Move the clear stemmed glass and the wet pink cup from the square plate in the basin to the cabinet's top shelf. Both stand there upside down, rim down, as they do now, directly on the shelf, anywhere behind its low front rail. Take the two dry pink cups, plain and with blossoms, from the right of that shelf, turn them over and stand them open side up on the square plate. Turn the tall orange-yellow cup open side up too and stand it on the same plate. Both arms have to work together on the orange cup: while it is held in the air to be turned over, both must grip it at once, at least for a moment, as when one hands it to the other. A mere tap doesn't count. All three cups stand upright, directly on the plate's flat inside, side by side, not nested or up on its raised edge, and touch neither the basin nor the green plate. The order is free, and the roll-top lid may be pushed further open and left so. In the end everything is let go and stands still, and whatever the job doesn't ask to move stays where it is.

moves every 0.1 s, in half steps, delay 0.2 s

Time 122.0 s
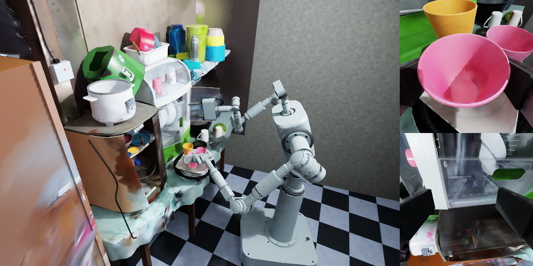C532 R483684635404514522514599496086e577741668 L488762603486553584599500517074e548741468 E500533

L500510500
L500510500
L500504500
L500500500500500500514e508508511
L500500500500500500514e508508511
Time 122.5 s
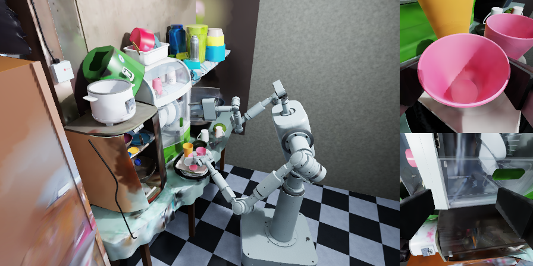C532 R483684635404514522514599496086e577741668 L488766603486553584599500517074e551744470 E500533

L500500502500500500505
hold
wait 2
L501490494
L502480488
L502476486
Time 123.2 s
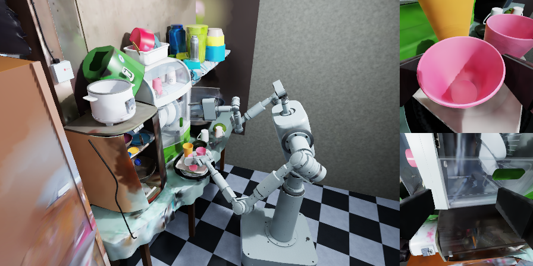C532 R483684635404514522514599496086e577741668 L489765603486553584599500517088e552745470 E500533

L500476486
L500476486e504506501
L502476486e506508503
L502474488
L502478488
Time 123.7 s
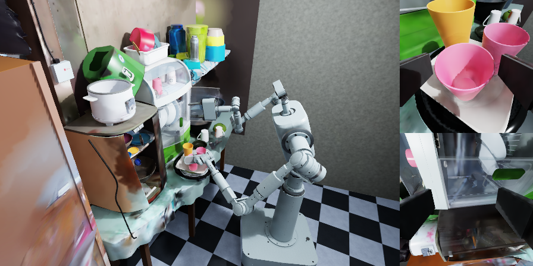C532 R483684635404514522514599496086e577741668 L489759599486553583599500517088e552745468 E500533

L499488494
L498496498
hold
hold
hold
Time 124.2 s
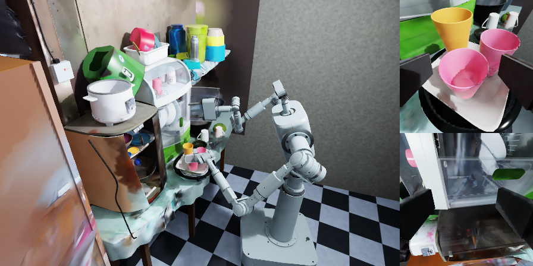C532 R483684635404514522514599496086e577741668 L489756597486553583599500517088e552744465 E500533

L501468465e496492472
L510410400e493476420
L517400389e496470412
L508450444e500484454
L500490488
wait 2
